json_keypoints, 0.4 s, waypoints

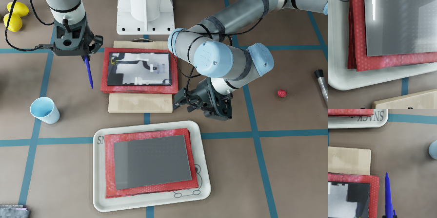R 381 -191 188, -3 -3 -100, 1 -100 3, 12. L 528 116 92, 1 -52 -85, 1 -85 52, 60. Camera 850 2 799, -41 7 -91, 6 100 5
{"right": {"points": [384.4, -187.5, 307.9, 380.6, -175.5, 187.6, 381.0, -207.3, 188.6]}, "left": {"points": [526.3, 178.4, 194.8, 528.2, 81.6, 113.3, 527.1, 150.3, 71.4]}}

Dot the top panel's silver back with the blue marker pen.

{"right": {"points": [471.7, -341.0, 341.6, 462.2, -331.9, 221.9, 462.3, -352.0, 222.1]}, "left": {"points": [526.2, 178.3, 194.8, 528.1, 81.7, 113.1, 527.0, 150.0, 71.5]}}
